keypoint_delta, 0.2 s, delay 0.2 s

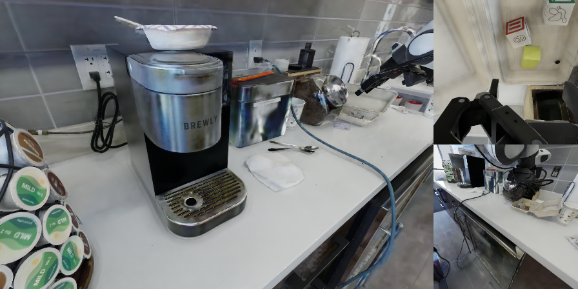R 651 255 917, -29 83 47, -84 0 -54, 75. Camera 377, 1 50 86, 100 -2 0

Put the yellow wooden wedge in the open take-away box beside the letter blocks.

R495504488505502499497501495
